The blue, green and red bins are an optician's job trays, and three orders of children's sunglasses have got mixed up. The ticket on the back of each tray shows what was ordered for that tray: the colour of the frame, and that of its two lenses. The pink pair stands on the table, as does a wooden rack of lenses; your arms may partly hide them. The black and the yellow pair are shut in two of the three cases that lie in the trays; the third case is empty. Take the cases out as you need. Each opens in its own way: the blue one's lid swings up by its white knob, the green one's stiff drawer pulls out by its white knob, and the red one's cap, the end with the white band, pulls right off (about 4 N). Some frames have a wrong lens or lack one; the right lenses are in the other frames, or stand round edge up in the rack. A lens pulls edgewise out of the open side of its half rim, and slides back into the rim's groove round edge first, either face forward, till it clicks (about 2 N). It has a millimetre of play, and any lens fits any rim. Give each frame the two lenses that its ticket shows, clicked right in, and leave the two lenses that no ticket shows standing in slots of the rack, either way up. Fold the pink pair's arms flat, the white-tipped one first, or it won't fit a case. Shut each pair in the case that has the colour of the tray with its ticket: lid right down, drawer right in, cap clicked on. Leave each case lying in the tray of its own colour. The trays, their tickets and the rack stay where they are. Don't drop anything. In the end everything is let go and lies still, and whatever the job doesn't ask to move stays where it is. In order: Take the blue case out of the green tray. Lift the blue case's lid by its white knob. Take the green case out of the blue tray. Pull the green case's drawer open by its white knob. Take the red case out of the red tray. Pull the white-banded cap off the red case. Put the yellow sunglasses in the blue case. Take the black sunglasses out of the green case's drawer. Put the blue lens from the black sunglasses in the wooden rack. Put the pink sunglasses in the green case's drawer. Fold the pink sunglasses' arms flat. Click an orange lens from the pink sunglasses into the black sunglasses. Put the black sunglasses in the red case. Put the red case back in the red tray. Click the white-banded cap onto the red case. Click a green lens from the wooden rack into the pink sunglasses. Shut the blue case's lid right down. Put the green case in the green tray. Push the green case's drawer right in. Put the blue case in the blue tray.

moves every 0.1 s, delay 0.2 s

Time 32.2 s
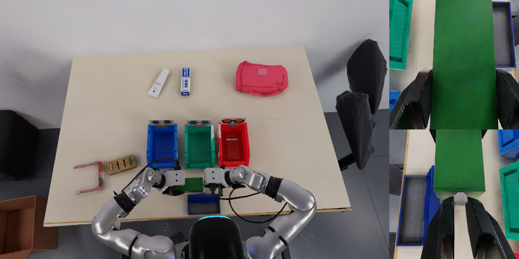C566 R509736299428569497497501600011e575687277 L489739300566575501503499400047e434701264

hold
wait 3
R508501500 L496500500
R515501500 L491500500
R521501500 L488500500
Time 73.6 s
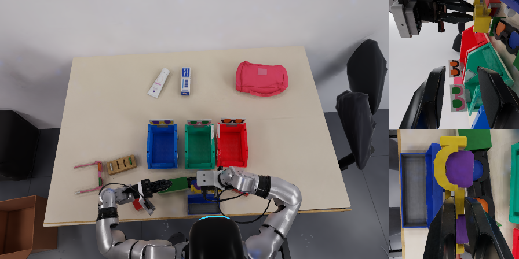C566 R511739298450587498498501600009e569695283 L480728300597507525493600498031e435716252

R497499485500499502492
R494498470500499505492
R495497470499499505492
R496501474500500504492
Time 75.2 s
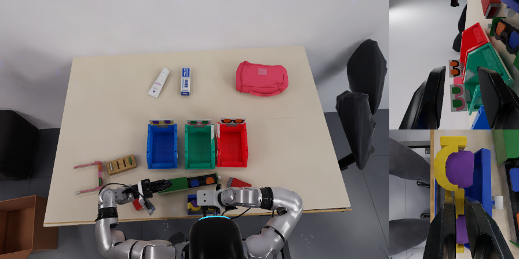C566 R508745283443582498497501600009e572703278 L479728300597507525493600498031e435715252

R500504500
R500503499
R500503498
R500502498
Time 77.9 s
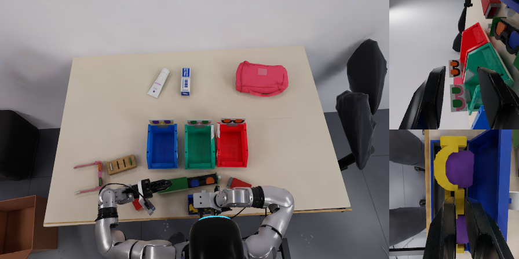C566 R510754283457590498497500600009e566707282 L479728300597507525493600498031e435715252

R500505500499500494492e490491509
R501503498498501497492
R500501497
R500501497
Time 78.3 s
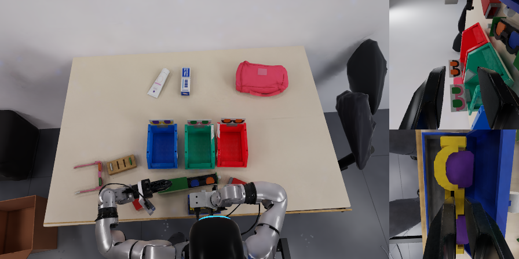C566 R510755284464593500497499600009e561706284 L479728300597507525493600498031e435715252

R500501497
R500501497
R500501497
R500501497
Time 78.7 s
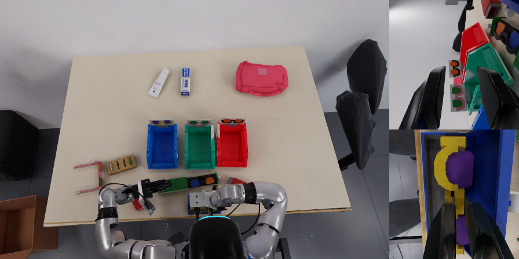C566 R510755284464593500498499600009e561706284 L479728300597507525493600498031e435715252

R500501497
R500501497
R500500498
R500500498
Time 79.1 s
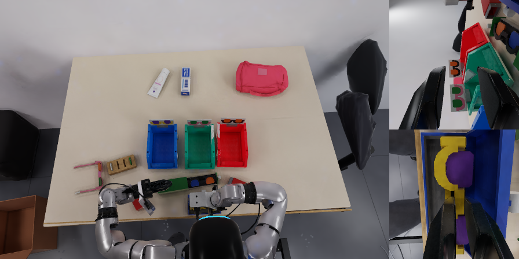C566 R510755284464593500498499600009e561706284 L479728300597507525493600498031e435715252

R500500498
R500501498
R500501498
R500500498
R500500498
R500500498499499500514
R500500498499499500508
hold
R499499504
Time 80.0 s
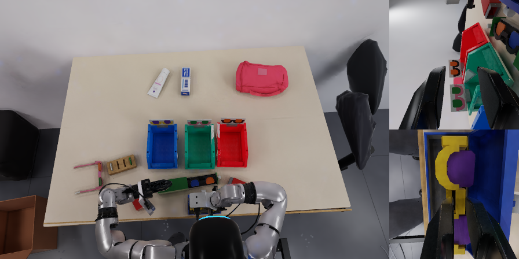C566 R510755282465594497497502600017e561706284 L479728300597507525493600498031e435715252

R499499503
R499499503
R499499502
R500499502
hold
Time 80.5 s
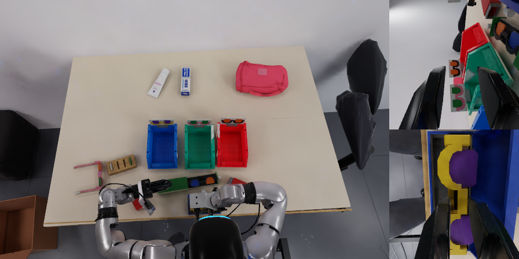C566 R510755282465594497497502600016e561706284 L479728300597507525493600498031e435715252

hold
hold
hold
R502492500
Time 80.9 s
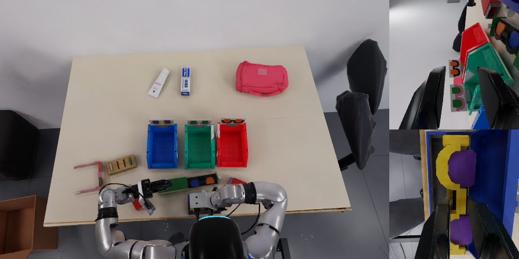C566 R510755283464593498497501600016e562705285 L479728300597507525493600498031e435715252

R503485500
R505473501499498499500
R505465503499497499500e504463505
R503471519498494499520e503462503
R501483530497492500520
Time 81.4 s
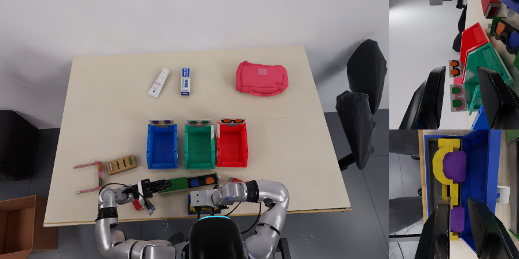C566 R511748285464593500496498600016e562701285 L479728300597507525493600498031e435715252

R500504547499494499510
R501516553501495499500
R501519544501497499500
R502514534502498499500
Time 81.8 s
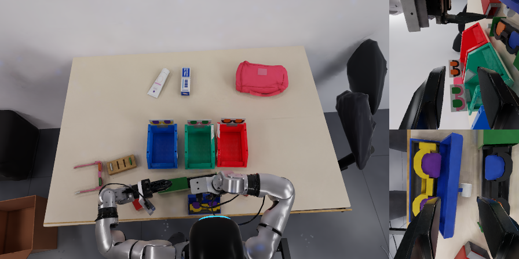C566 R510744295464593493487502599035e562691286 L479728300597507525493600498031e435715252

R502506520
R502502511
R502500505
R501499504
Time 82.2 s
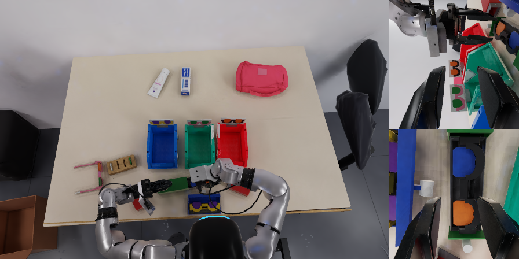C566 R510748305465593493484502599035e559692288 L479728300597507525493600498031e435715252

R501499504
R501499504
R500499503
hold
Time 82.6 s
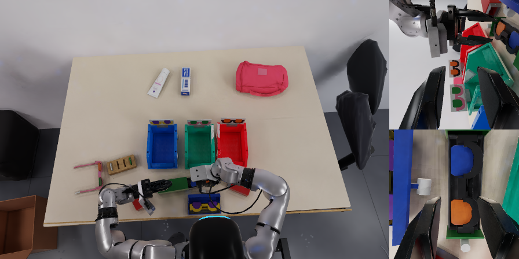C566 R510749305465593493485502599035e559692288 L479728300597507525493600498031e435715252

hold
hold
hold
R498505500500500499482
R496509501500500499482
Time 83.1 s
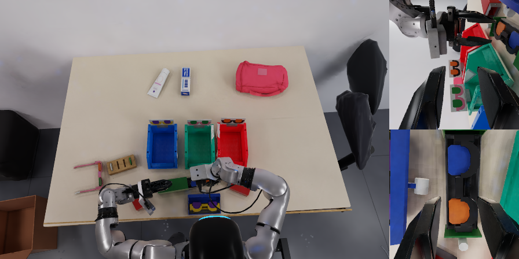C566 R510748306465593494485501599035e559692288 L479728300597507525493600498031e435715252

R496511501501500499490
R498511501
R498510500
R498509499
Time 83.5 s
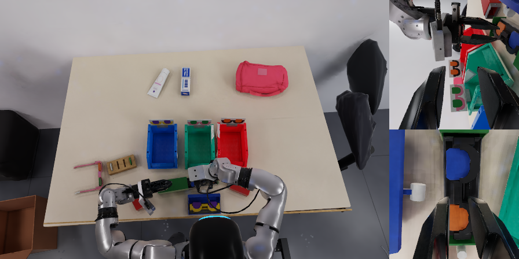C566 R509751306466594494484500599017e557694288 L479728300597507525493600498031e435715252

R499509499
R498510499
R499508499
R500505499499500500483
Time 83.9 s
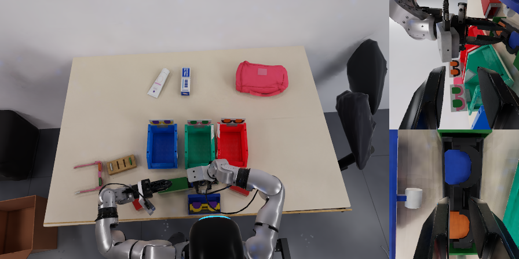C566 R508754306466594495484500599017e556695288 L479728300597507525493600498031e435715252

R501503499499500500483
R501503498499500500493
R501502498499500500493
R501502498499500500493
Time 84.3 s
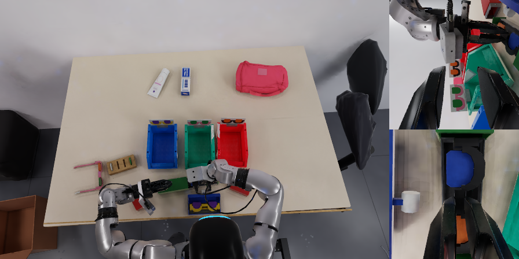C566 R508754306466594494484500599008e556696289 L479728300597507525493600498031e435715252

R501502498
R500502498
R501502499
R501502499
R500502499
R500502499
R500502499
R500502499
R500502499
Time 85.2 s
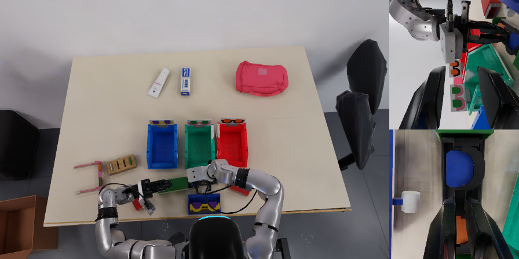C566 R508754306466594494484500599008e556696288 L479728300597507525493600498031e435715252

R501502499
R501502499
R500502499
R500502498
R502498498
R503495497
R503487498
R500478498
R497471500500502502492 Le496491500
R497469501500504503492 Le495489500
R498472506500513507492 L509501505502494502500
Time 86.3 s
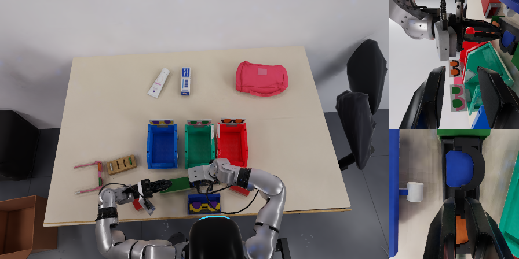C566 R509750306467594495485500599008e558694288 L479727300596507525493600498031e435715251

R499474511500521511492 L517500512505488502500
R499475514500526513493 L525497520508480504500
R499476514500527514493 L530496526510475506500
R499475514500527514493 L533494529511472506500
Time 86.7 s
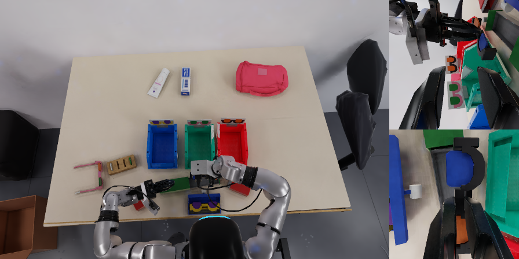C566 R510742310458591503508500600008e561692287 L484730303592512537487599500031e435716248

R500474514501528514492 L533493530512471507500
R499477511501522512493 L525496523510476507500
R498481508500516509493 L518499514507483506500
R498486505500508506492 L509500506504492504500
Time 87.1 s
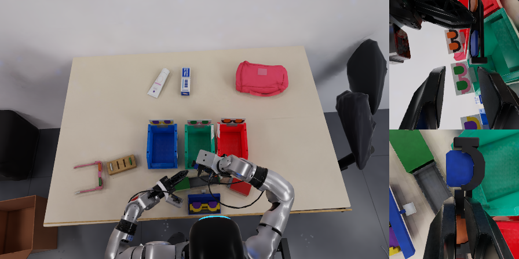C566 R510737314450584519540503592008e564695285 L495729313574511566479598506031e440725243

R497491502500503503492 L506499501502498502500
R497494500 L504498499
R498495500 L504498498
R497495499 L504498497
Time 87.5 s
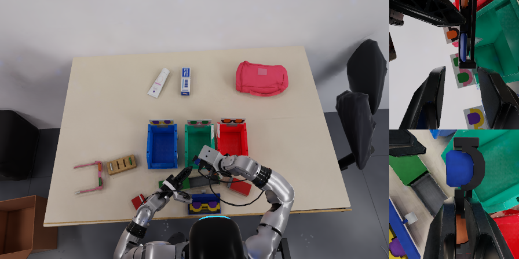C566 R511734316449583523547504588008e564697285 L496729315568513572475597506031e444729243

R497495499 L504498497
R497495500 L504498498
R498497500 L502499499
R499498500
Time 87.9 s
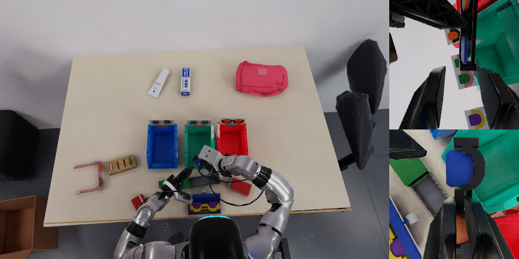C566 R510734316448582523546505588008e564697285 L497729314569512572476597507031e444728243

hold
hold
hold
L504502505501500500481
L507504509501500500481
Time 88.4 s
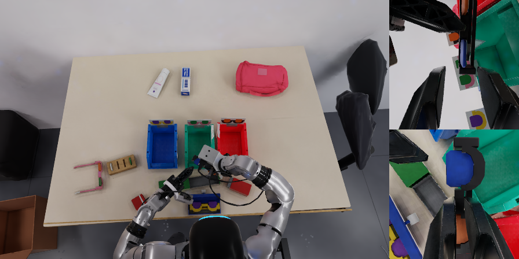C566 R510733316448582523546505589008e564697285 L497729314569512571476597507031e444729243

L507506510500499499489
L506506508
L506505507
L506504506
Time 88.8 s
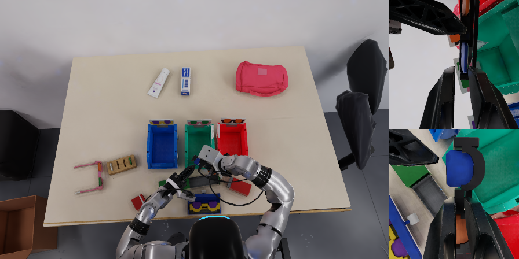C566 R510733316448582523546504589008e564697285 L500729317569510572476597509012e446730246

L505504506
L505503506
L505503507
L504503505
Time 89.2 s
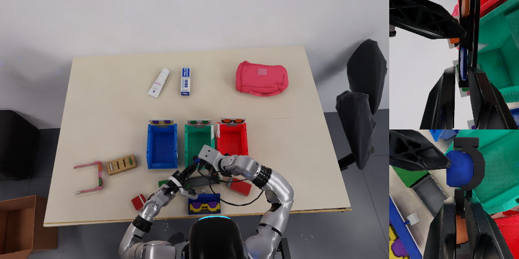C566 R510733316448582523546504589008e564697285 L502730319569510572476597509012e448731248

L502502503499500500488
L501502501499500500488
hold
hold
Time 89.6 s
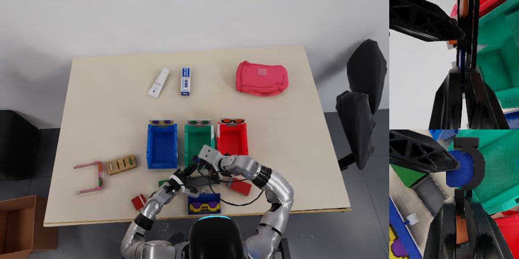C566 R510733316448582523546504589008e564697285 L503730320569511572476597509004e448731250

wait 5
L498500497
L496500493
L494499488
L492499486
R503500504 L494499488
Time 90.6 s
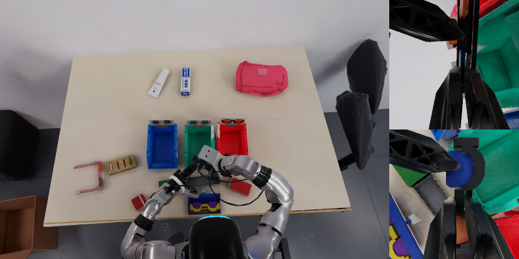C566 R509733314447582521545507589008e564697285 L502730319569511572476597508004e448731248

R502500502 L495499490
L495498491
L495497491
L495497492
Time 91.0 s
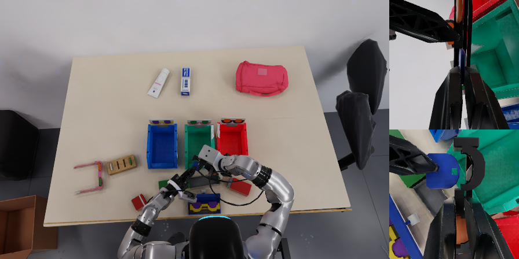C566 R510733316447582523546505589008e564696285 L500731315569512572475597508004e446730244

L495497492
L495497492
L496498493
L498498495
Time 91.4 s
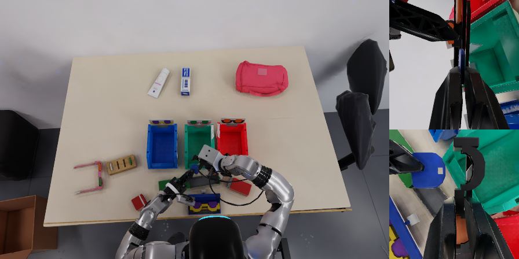C566 R510733316448582523546505588008e564696285 L499731313569511572475597508004e445730242

L499498497
L499499498
hold
hold
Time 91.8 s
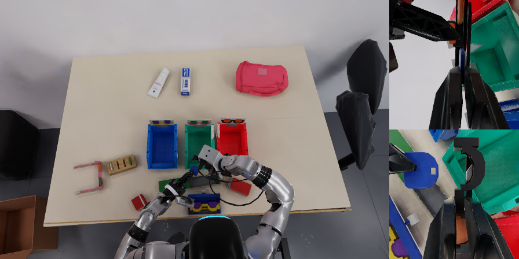C566 R510733316448582523546505589008e564696285 L498730311569511572476597509004e445729240

hold
hold
hold
hold
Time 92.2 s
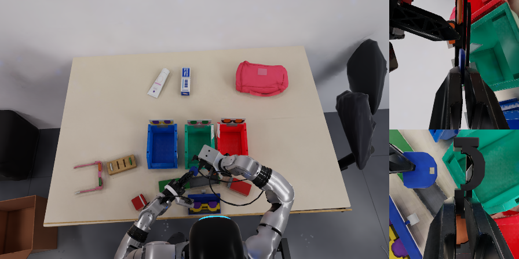C566 R510733316448582523546504589008e565696285 L498730311569511572476597508004e445729240

hold
R512502496499500499492 L493500502497495496497
R525503492499500498492 L486501504494490492497
R542505486499500496492 L476501507489483487497
R548505481499498495492 L470500508486479484497
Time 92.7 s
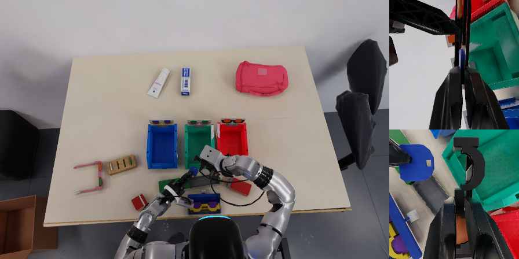C566 R513734315449583523547505588008e567696283 L497730311567511573478597506003e445729238

R553506480499498494492 L466500508485477482497
R552507480498497495492 L466500508485476481497
R553511486498498495492 L466501508485476481497
R554513492498498494492 L466501508485477481497
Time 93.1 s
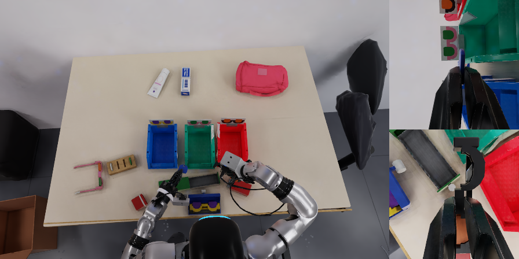C566 R533736309455587521549504587008e579692273 L486731313549513586499599486004e448731233

R554517499498498494492 L466503507484477482497e511506500
R557520505498498494492 L466504506484477482497
R559522509499499493492 L466504506484477481497
R562522509499500493492 L466504506484476481497
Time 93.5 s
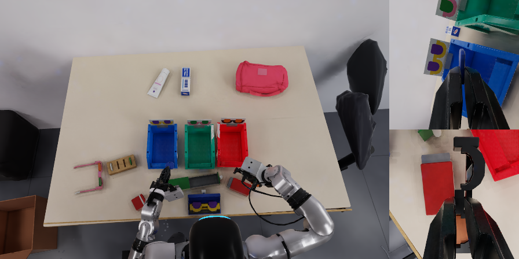C566 R554742306461590517547504588008e585689262 L472732316523522595531591471004e454734232

R550517507499501494492 L466505505483476481497
R538512505499501495492 L466506504483476482497
R520507502 L464509504483475482497
R511504500 L464511503483475482497
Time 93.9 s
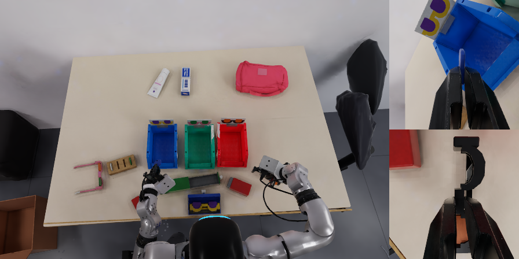C566 R571748309467593516547501588008e586690261 L461733319504537593560574468004e457736239

R505502499 L463514503483475481497
R503502500 L463514503482475482497
R503502499 L464514503482475482497
R502501499 L464514502483474482497
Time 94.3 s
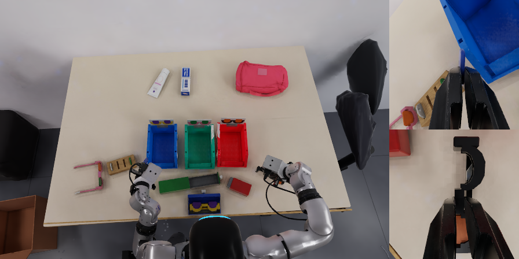C566 R573748310468593516547501588008e586691261 L449736320490555583582551475004e455734252

L465515502483474481497
L465514502483474482497
L465513503483475482497
L464512502483474483497
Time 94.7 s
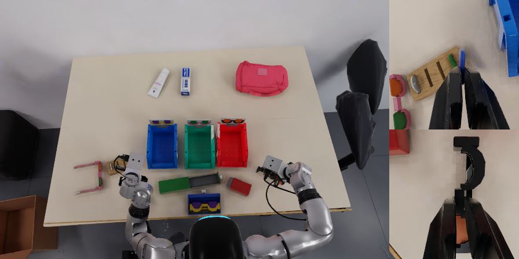C566 R574749310468594516547501588008e586691261 L437740322484574566596527493004e451727263

L463511502483475483497
L464512501482475483497
L472511500485481486497
L481511498488487489497
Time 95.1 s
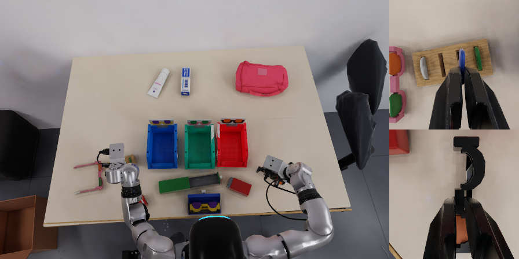C566 R574749309468594516547501588008e586691261 L427742323484586548598508517004e450719273

L490507497493494496497
L495502498497498499497
L498498500
L498496501
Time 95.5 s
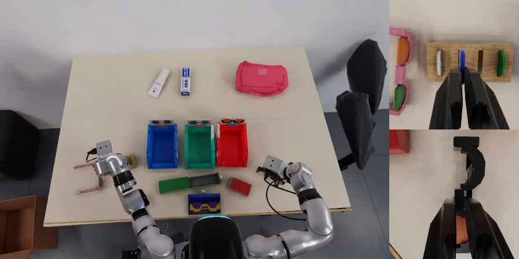C566 R574749309468594516547501588008e586691261 L421746323490593536595498532003e451710280

L498496502
L498496502
L499496502
L499496502
